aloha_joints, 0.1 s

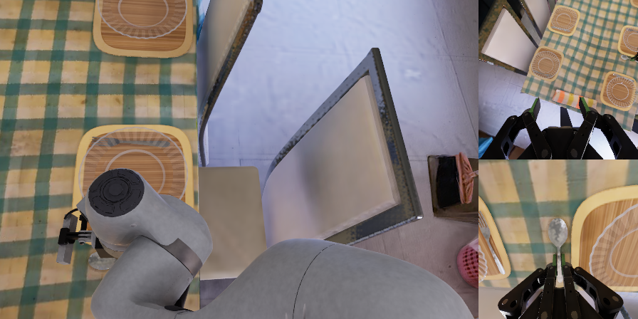R joints -2 42 25 -103 -21 137 -36, 595 -145 20, -5 4 -100, 94 -34 -6, 11. L joints 5 -63 7 -161 2 126 9, 348 446 392, 48 0 -88, 1 -100 1, 87. Camera 427 -166 859, 32 -28 -91, -39 -91 15
[0.085, -1.094, 0.117, -2.802, 0.027, 2.192, 0.157, 1.00, -0.034, 0.727, 0.437, -1.796, -0.360, 2.398, -0.627, 0.13]

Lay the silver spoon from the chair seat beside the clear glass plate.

[0.085, -1.094, 0.117, -2.802, 0.027, 2.192, 0.157, 1.00, -0.036, 0.728, 0.439, -1.771, -0.360, 2.388, -0.636, 0.00]
